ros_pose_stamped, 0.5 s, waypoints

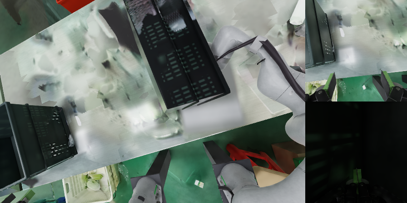R 685 -49 367, 4 75 66, -8 66 -75, 0. L 270 550 467, 47 2 -88, 1 -100 -2, 87. Camera 418 -84 857, 13 20 -97, -24 -94 -22
right_pose: {position: {x: 0.6847, y: -0.0493, z: 0.3666}, orientation: {x: -0.413, y: 0.035, z: 0.027, w: 0.910}}
right_gripper: {position: 0.0000}
left_pose: {position: {x: 0.2697, y: 0.5503, z: 0.4667}, orientation: {x: -0.970, y: -0.004, z: -0.242, w: 0.010}}
left_gripper: {position: 0.0874}

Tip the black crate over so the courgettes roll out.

right_pose: {position: {x: 0.6843, y: -0.0464, z: 0.3638}, orientation: {x: -0.413, y: 0.035, z: 0.027, w: 0.910}}
left_pose: {position: {x: 0.2703, y: 0.5504, z: 0.4671}, orientation: {x: -0.971, y: -0.003, z: -0.241, w: 0.007}}
